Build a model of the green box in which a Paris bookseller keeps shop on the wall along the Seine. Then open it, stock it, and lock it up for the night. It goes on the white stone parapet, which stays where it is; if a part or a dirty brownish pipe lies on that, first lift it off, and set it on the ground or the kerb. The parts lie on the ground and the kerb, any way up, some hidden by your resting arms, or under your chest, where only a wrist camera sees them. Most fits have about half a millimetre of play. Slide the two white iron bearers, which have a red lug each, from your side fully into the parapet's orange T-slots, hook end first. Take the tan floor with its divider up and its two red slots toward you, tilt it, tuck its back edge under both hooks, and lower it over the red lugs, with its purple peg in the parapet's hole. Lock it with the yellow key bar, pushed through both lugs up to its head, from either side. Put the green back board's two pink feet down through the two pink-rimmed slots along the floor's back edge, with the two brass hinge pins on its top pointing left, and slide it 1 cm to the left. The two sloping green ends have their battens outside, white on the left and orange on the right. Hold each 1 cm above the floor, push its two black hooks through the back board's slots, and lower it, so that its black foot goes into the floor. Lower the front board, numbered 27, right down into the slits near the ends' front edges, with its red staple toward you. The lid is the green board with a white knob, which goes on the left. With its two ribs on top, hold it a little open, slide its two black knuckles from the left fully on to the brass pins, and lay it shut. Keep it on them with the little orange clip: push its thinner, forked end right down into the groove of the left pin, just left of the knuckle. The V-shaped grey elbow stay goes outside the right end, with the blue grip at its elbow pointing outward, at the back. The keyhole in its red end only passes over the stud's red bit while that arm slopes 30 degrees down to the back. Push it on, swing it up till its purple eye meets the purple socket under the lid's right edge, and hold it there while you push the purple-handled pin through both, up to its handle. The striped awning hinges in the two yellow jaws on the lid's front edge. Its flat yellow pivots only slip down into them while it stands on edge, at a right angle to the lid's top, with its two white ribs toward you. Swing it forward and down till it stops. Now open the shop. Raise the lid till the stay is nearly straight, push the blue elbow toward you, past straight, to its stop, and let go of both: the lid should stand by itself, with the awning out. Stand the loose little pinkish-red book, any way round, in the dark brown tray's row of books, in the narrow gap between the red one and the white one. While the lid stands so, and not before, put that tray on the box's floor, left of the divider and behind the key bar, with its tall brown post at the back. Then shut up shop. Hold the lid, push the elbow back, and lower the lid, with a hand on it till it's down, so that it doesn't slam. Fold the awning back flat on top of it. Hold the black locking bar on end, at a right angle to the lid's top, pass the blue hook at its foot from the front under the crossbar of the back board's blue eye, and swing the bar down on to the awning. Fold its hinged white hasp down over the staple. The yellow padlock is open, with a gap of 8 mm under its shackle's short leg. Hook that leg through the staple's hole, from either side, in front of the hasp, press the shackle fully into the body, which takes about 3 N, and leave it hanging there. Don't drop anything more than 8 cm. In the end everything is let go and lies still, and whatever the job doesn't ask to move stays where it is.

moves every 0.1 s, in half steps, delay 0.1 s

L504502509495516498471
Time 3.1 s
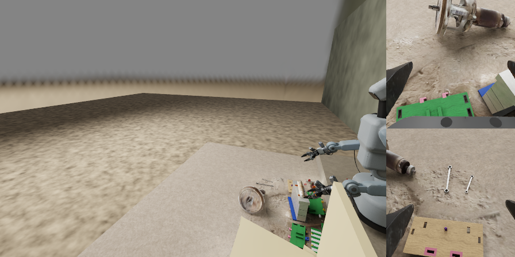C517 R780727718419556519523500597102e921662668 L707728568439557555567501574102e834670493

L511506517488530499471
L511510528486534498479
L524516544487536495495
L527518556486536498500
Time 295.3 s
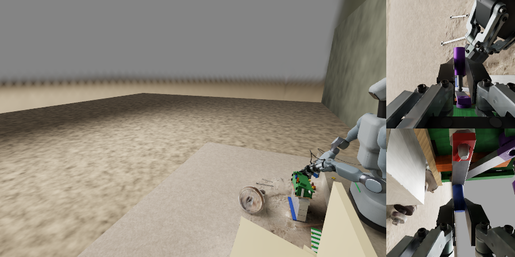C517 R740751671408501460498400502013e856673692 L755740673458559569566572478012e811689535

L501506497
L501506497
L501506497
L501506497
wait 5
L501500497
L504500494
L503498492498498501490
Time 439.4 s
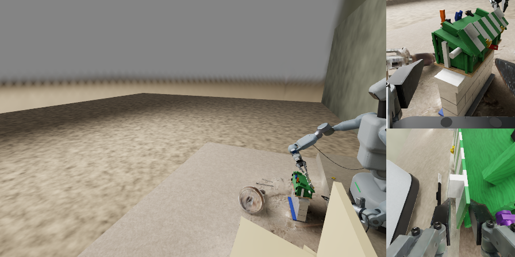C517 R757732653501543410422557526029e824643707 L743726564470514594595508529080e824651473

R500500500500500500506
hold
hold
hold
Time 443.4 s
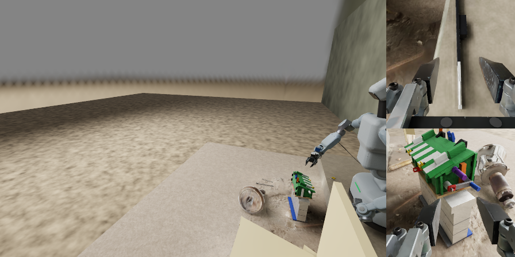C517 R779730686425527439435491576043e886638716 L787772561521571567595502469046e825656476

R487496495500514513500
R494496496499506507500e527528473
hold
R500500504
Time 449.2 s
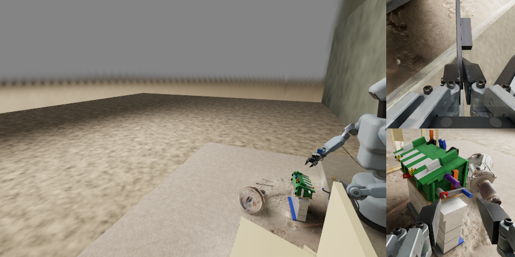C517 R777730685420522444440488579043e893644711 L780743588518565573574442533005e833661483

L489458528495478476496
L500462527493478472496
L501462529496478473496e421452465
L498460532496478473496e444468481
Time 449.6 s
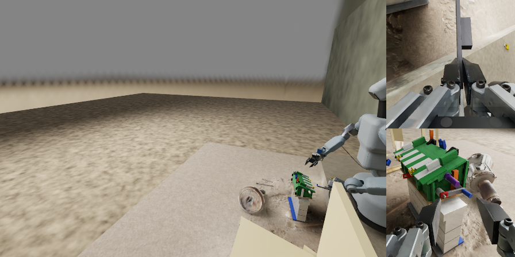C517 R777730685420522444440488579043e893644711 L775734593515564575553430548005e817651473

L493460532496476473496
L492458535497476475496
L490460534497476475496e482498500
L485458534499476476496e479498502
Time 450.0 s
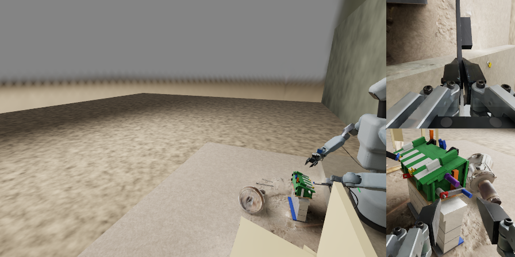C517 R777730685420522444440488579043e893644711 L773727599513564576527424559005e810648471

L487462533498476477496
L487464533497474475496
L484460537498474474496e461492501
L479460535499474476496e445484498
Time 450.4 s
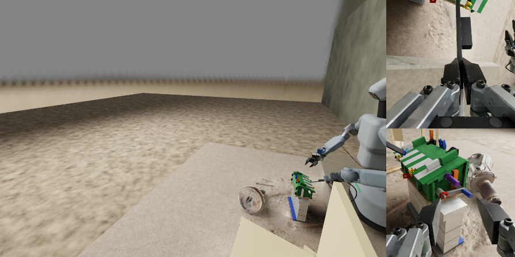C517 R777730685420522444440488579043e893644711 L769720605510563577499423564005e807650472

L485466529497478475496
L487468533496476473496
L482466536497474475496
L483464537499476476496
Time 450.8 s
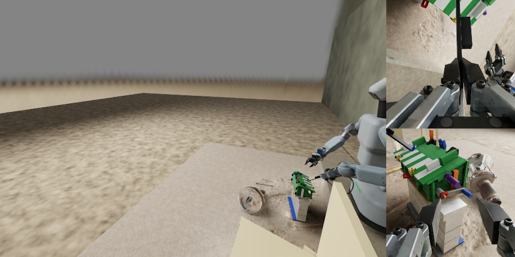C517 R777730685420522444440488579043e893644711 L763714611507565576472428564005e801651474

L482466536499476476496e493532526
L478470533498474474496
L478470533498474474496
L476470534498474474496
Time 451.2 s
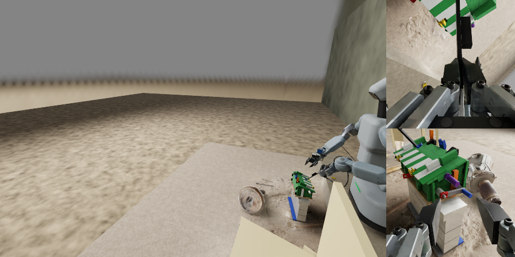C517 R777730685420522444440488579043e893644711 L758709616504565576446438557005e800658480

L476470534498476474496e518566560
L476472534498476474496e524574573
L467470534499472476496
L464474531499472476496
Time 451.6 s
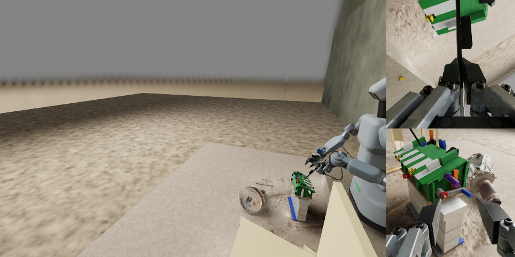C517 R777730685420522444440488579043e893644711 L752704623502567574423454544005e802671493

L468478529498474474496e507554579
L482486518499486485496e523548569
L479490517503492492496
L475500512500494496496
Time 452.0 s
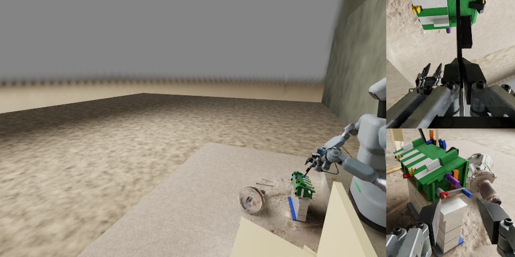C517 R777730685420522444440488579043e893644711 L748701626501568574413464534005e803678504

L477502511500494496496e500520540
L491500509e511520537
L493500508
L487502506
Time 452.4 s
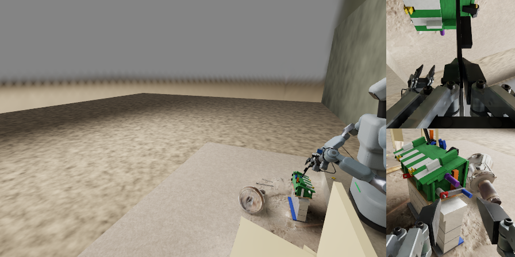C517 R777730685420522444440488579043e893644711 L744702628500568574411466531005e803681509

L487504506
L489502505
L490504507e499508521
L493504508e500510522
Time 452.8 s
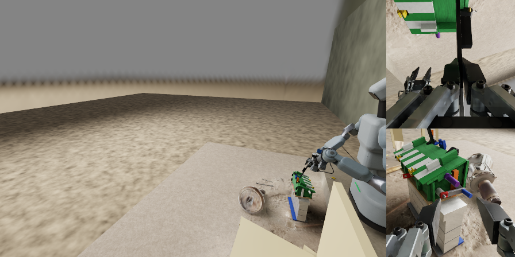C517 R777730685420522444440488579043e893644711 L741703629500568573411466531005e801682511

L495500504
hold
hold
hold
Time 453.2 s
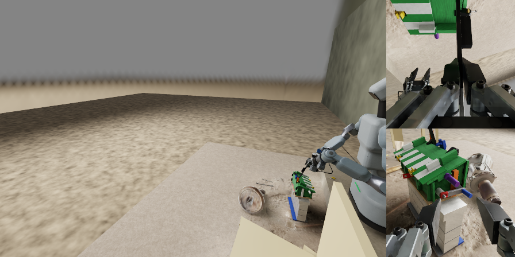C517 R777730685420522444440488579043e893644711 L740703629500568574411466531005e801683513

hold
L502500504
L501504502502502504496
L501504502
L502504499
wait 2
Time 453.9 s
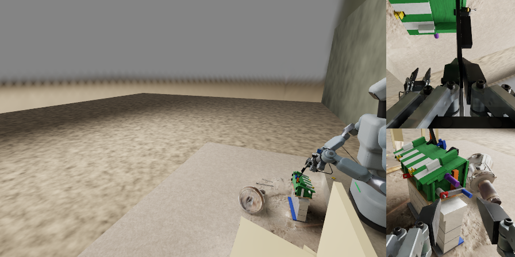C517 R777730685420522444440488579043e893644711 L740703629500567574412464532005e802683513

L496500502
L493500504
L493498504
L493496504
L491496504
L491496504
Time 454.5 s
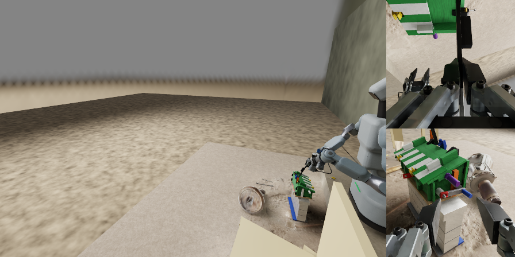C517 R777730685420522444440488579043e893644711 L738703630500567574412464532005e801683514

L493498504
L493498504
L493498504
L493498504
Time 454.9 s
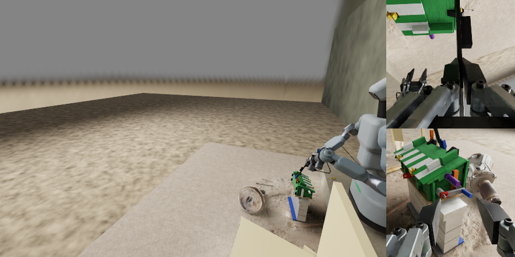C517 R777730685420522444440488579043e893644711 L737702631499567574412464532005e799683515

L493498504
L493498504
L495498503
L496498502
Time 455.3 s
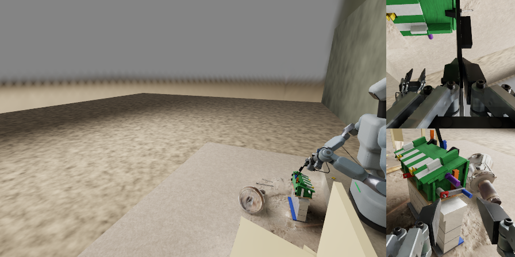C517 R777730685420522444440488579043e893644711 L735702631500567574412465532005e798683515

hold
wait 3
L512506497504500513496
L525512492509500527496
L537516489510500531496
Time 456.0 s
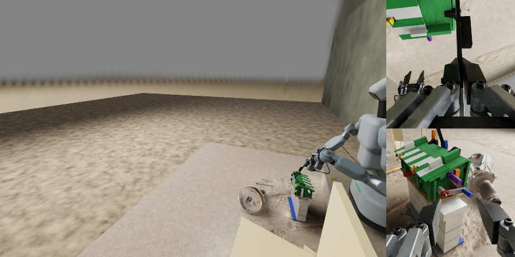C517 R777730685420522444440488579043e893644711 L736703631495565575415458531005e802683514

L536518487511500532496e605492464
L534520488511500532496e601486466
L532520489510500531496
L531522490510502531496
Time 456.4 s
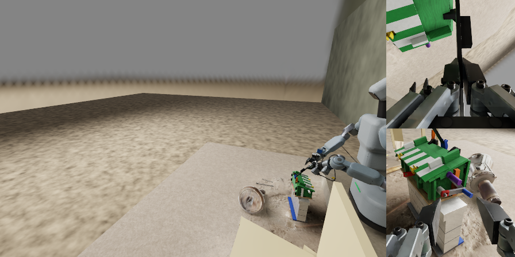C517 R777730685420522444440488579043e893644711 L742706629480556580428436526005e821680506

L529524490510500531496
L525528492510500531496
L525530492510500531496
L522530494510500531496
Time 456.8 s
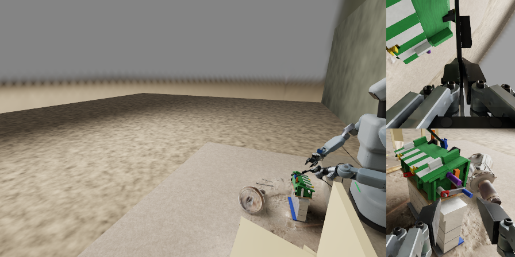C517 R777730685420522444440488579043e893644711 L747712627467541585448417521005e835675500

L520532495510500531496
L512520497508500516496
L510518497506500513496
L508520498507500519496
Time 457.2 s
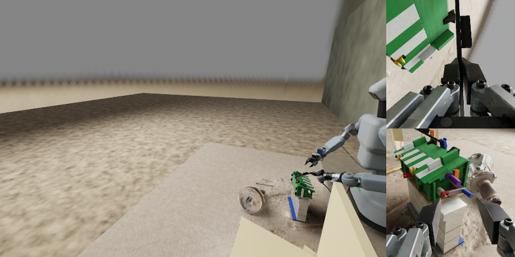C517 R777730685420522444440488579043e893644711 L749716626461531587462409516005e840672498

L510520497507500519496
L505512497503500510496
L504510498504500507496
L504512500503500512496
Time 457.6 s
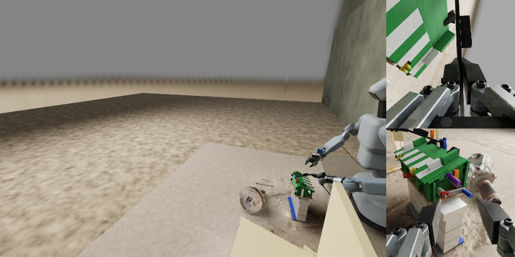C517 R777730685420522444440488579043e893644711 L750719626458524588472405512005e841672499

L504514500504500513496
L502514499506500513496
L502514499505500511496
L500508500501500506496
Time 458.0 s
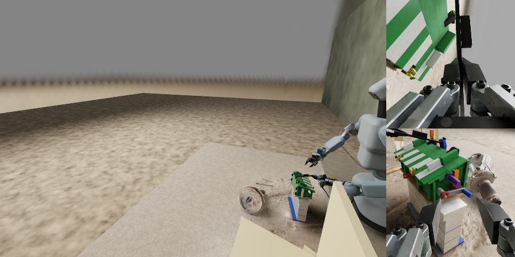C517 R777730685420522444440488579043e893644711 L751722626457516589481402509005e840673499

Le491500495
hold
hold
hold
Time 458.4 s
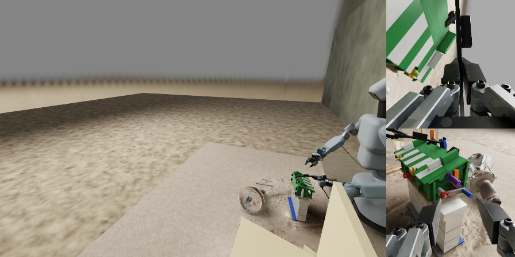C517 R777730685420522444440488579043e893644711 L751723626457516589483402509005e839673499

hold
R498498496512490501492
R497498495523478502492
R488490495527474505495
R486488489526474503500e492502502
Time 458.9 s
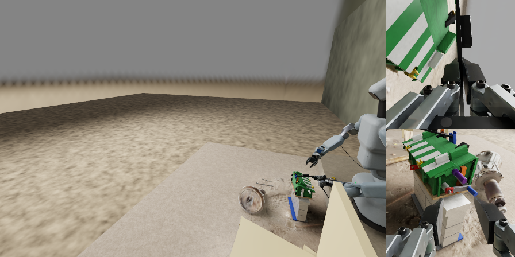C517 R778731684427528438432479571037e892643712 L751723626457516589483402509005e839673499

R482486482524474504500e493504499
R476482478523476506500
R476484469525474506500
R474480466525474506500
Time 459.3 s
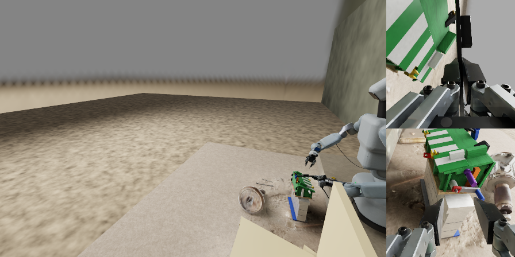C517 R775730679440542431420465548036e888643713 L751723626457516589483402509005e839673499

R473478462524474504500
R471478459526472503500
R468476453525472506500
R467476451525472506500
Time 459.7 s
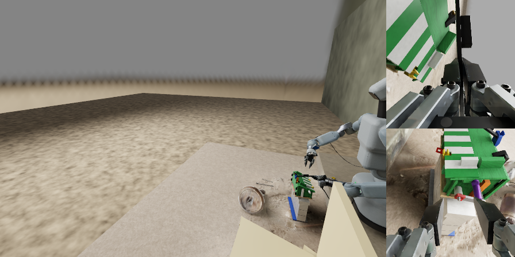C517 R771727673452553430414457528036e884643714 L751723626457516589483402509005e839673499

R468478449524472504500
R467476447524474504500
R467478447524474504500
R468476444524472504500
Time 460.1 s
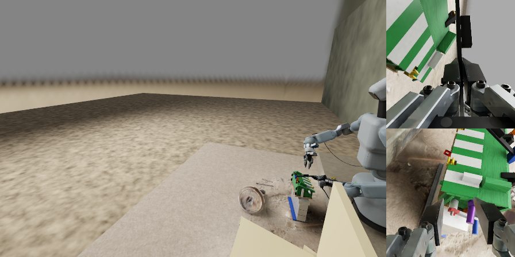C517 R765725664464565433412453502036e876645715 L751723626457516589483402509005e839673499

R467476445524472504500
R467476445524472504500
R467478445526472503500
R467478447527472505500
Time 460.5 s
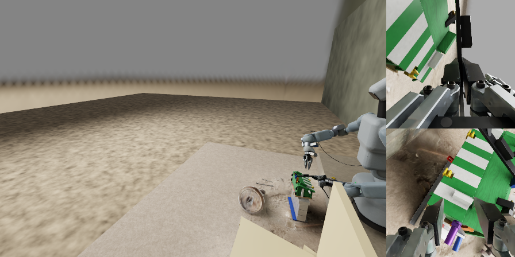C517 R759722654476577441414455476036e864648714 L751723626457516589483402509005e839673499

R467476447525472506500
R470480448524472504500
R469480450526472503500
R471482454526472503500e409476491
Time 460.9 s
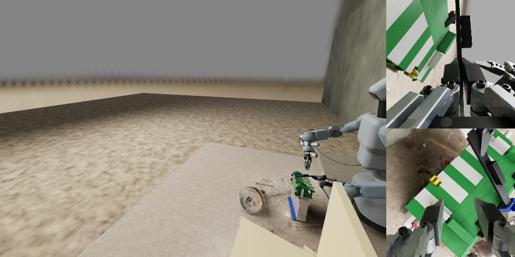C517 R753718644485587452422460452036e848650711 L751723626457516589483402509005e839673499

R472482456524472504500e408464494
R476486465528472502500
R478488468528474502500
R479488470523476502500e420452486
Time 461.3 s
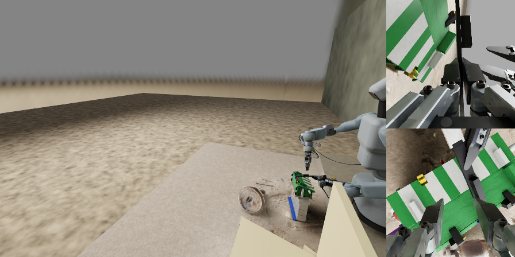C517 R747715635491594467435470431036e830645708 L751723626457516589483402509005e839673499

R487494482514484502500e442444499
R488496495517486503500
R492498493518484500500
R491494482516484501500e446450486
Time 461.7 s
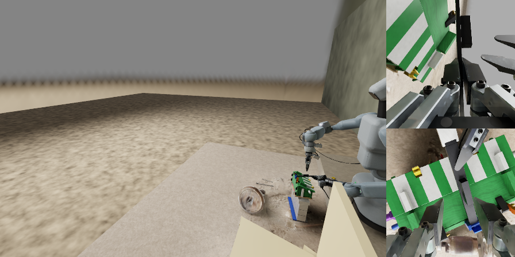C517 R745714631494597478445478420036e818637706 L751723626457516589483402509005e839673499

R492496493510490502500e459442498
R494496501514486502500
R493498499519482502500
R492496488516482501500e450446475
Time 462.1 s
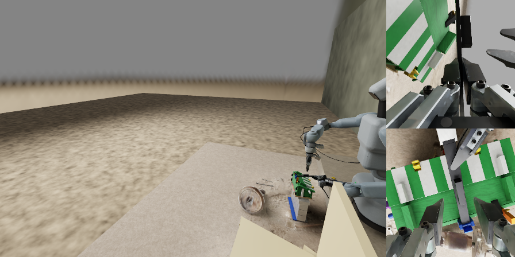C517 R743713629494599487453486413036e809629703 L751723626457516589483402509005e839673499

R495498494521480501500e445432474
R492496506529476504500
R497498504517484503500
R499500503504496500500e488480495
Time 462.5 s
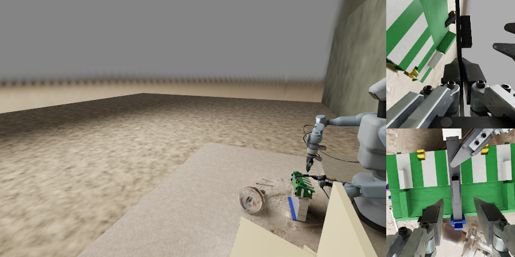C517 R742712627494600501468499405036e800620697 L751723626457516589483402509005e839673499

R500502504e496484500
hold
hold
hold
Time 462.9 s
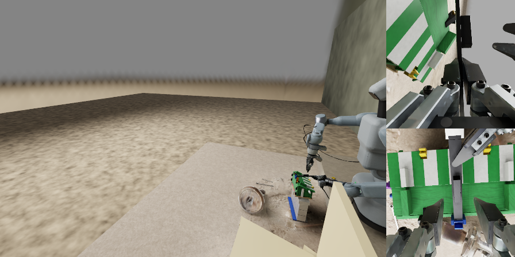C517 R742713628494600502468500405036e799619697 L751723626457516589483402509005e839673499

hold
R498516501500500500491
R498530501498498501491
R503534501498498501494e495488498
R504528503e492480497
R499520507
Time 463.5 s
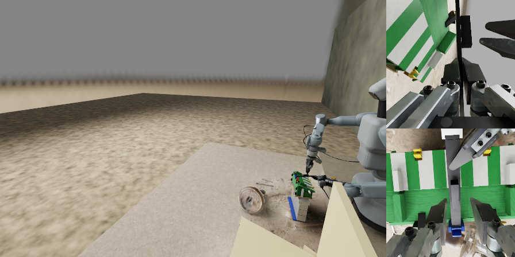C517 R742718627493600500468498405028e799618696 L751723626457516589483402509005e839673499

R497514504
R500514500
R500516500
R503518501e496494495
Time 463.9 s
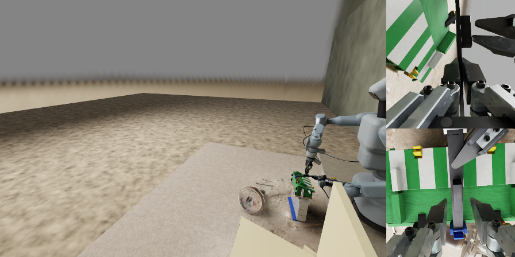C517 R741720628493600501468499405028e798617696 L751723626457516589483402509005e839673499

R503518501e496492495
R500510504
hold
hold
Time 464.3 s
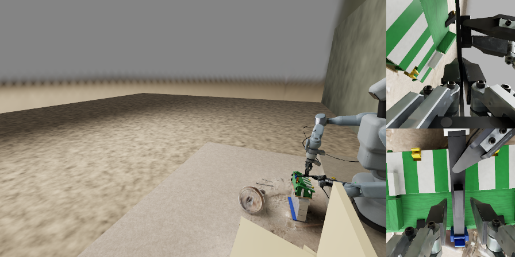C517 R742723628493600501468499405028e797617695 L751723626457516589483402509005e839673499

hold
hold
R500500500500498500471
R500500500500498500471
R500500500500500500482
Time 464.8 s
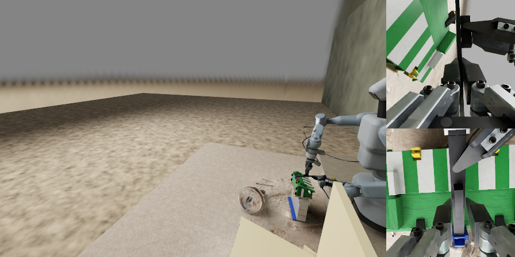C517 R742723628493600501469499405014e797617695 L751723626457516589483402509005e839673499

R500500500500500500491
R500500500500500500491
R500500500500500500491
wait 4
L500500500500500500514
L500500500500500500512
L502500499500500500509
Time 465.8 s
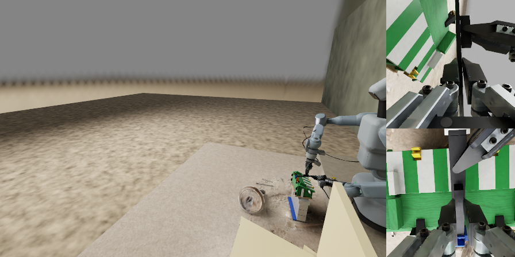C517 R742723628493600501469499405010e797617695 L751722626457515589483402509010e839673499

L502504499
L502504499
L502504499
L502504499
L502504499
L502504499
L502504499
L502504499
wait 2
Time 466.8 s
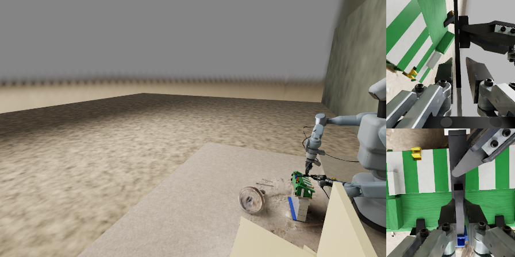C517 R742723628493600501469499405010e797617695 L751722626456515589483402509015e839673499

L509498487
L515496472
R502510499504500513491 L517494463
R504518498509500527491 L516490461
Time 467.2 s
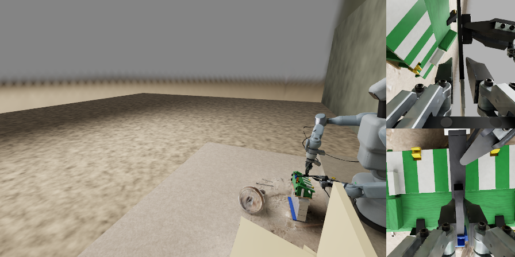C517 R741723628491600502469499405010e797617695 L753722622456516589483402509015e840671496

R512522497510498531490 L516500474
R512524497510498531490 L516512488497504499500
R509524496510498529490 L519522493496504497500
R507524496510498529490 L521526492494504496500
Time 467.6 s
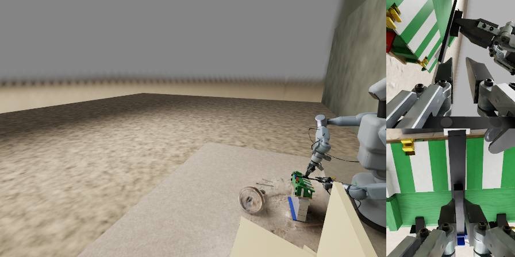C517 R741728628469595509469499405010e799621696 L756723617457517589483402510015e842668493

R505524497510500531490 L522526494494506496500
R505524497510500529490 L520522495496506497500
R508516498505498515490 L516526501496504497500
R512510497e509520500 L515528508494504496500
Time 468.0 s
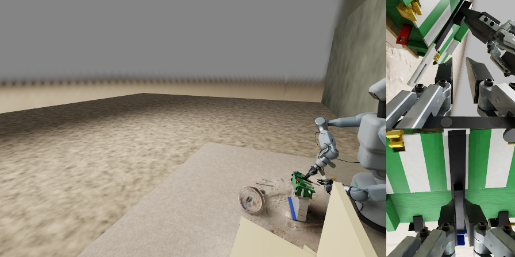C517 R740731628449585515469499405010e798625694 L759728616460521589481403514015e841667492

R508504498e511518504 L509516509
R507504496 L506510508499504498500
R505502497 L507514510
R505502497 L506516508497502499500
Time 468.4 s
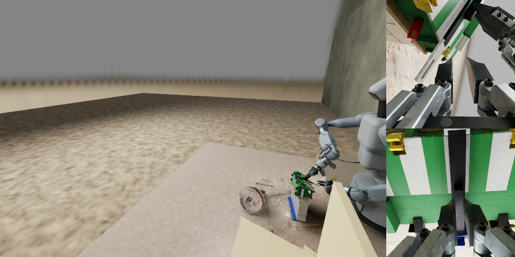C517 R740732628448584516470499405010e799627694 L761732617463523590480403517015e841668492

R505502497 L505510506
R505502497 L503508505499502498500
R505502497 L504510507
R505502497 L505512506497502499500
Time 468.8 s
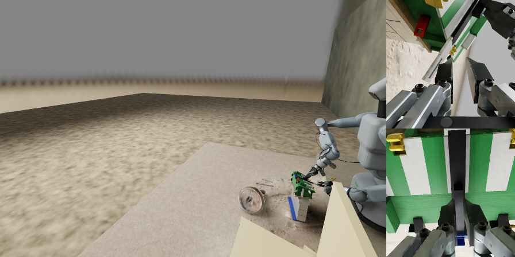C517 R741732628448584516470499405010e799628694 L762734618464525590480404518015e840668493

R504502498e508512503 L508514507
Re508514503 L503508505
L500502504
hold
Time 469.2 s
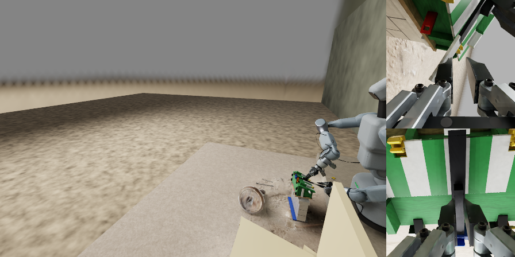C517 R741732628449585515470499405010e800629694 L763737619465526590479404520015e840669494

hold
hold
R502504499502500504490 L501498502499502498485
R502506499504500507490 L501498502499502498485
R506506499 L499496503500500500492
